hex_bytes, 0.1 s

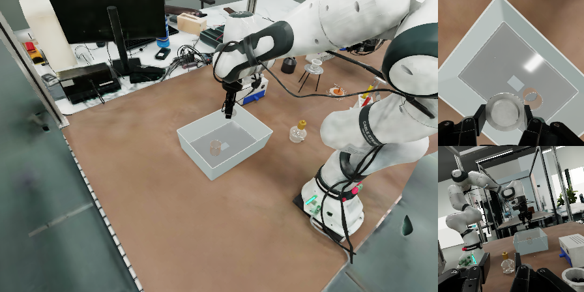R 705 521 1116, -73 -7 -68, -67 25 70, 37. L 82 597 692, 2 100 -1, -15 0 -99, 55. Camera 788, 5 76 65, 100 -7 0

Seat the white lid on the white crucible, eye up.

81581484C81B83981B93F8477AF7EE7FD80A7E2D4B
